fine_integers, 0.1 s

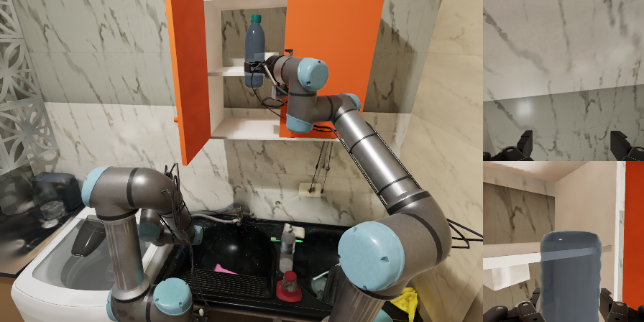R 396 95 933, 82 57 2, -57 82 -1, 66. L 406 527 507, 84 24 48, -25 97 -5, 88. Camera -545 1 996, 90 14 -41, 15 -99 0
39607,9497,93347,-4705,14979,4707,6581,40645,52694,50690,-1782,10559,2066,8760

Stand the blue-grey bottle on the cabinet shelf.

42443,13375,97874,-4452,15408,3994,2560,40651,52703,50667,-1784,10556,2067,8760
